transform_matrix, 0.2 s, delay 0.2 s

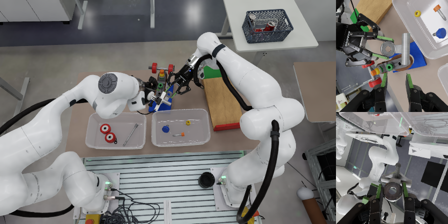R 376 -33 296, -65 69 -32, -59 -72 -36, 36. L 357 39 339, 37 -41 -83, -67 50 -55, 36. Camera -146 5 1179, 43 -3 -90, -5 -100 1
right matrix: 0.479 -0.588 -0.652 0.376 0.046 -0.724 0.688 -0.033 -0.877 -0.360 -0.319 0.296; gripper: 0.036
left matrix: -0.644 -0.668 0.373 0.357 -0.760 0.505 -0.409 0.039 0.085 -0.547 -0.833 0.339; gripper: 0.036

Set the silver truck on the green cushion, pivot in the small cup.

right matrix: 0.431 -0.623 -0.652 0.388 0.067 -0.699 0.712 -0.028 -0.900 -0.351 -0.260 0.310; gripper: 0.000
